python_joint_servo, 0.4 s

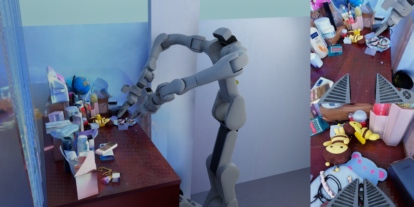R joints 33 -65 -136 -117 121 -2 -45, 598 -278 38, 60 -4 -80, -8 -100 -1, 8. L joints -36 62 128 -87 -66 1 -48, 590 130 181, 21 -74 -64, -97 -23 -6, 54. Camera 1048 1688 853, -32 -88 -34, -94 34 0
right.servo_j([0.575, -1.132, -2.369, -2.034, 2.117, -0.034, -0.780])
right.gripper.move(0.008)
left.servo_j([-0.637, 1.075, 2.226, -1.519, -1.145, 0.010, -0.838])
left.gripper.move(0.054)

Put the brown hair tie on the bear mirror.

right.servo_j([0.565, -1.127, -2.371, -2.030, 2.107, -0.027, -0.778])
right.gripper.move(0.010)
left.gripper.move(0.055)
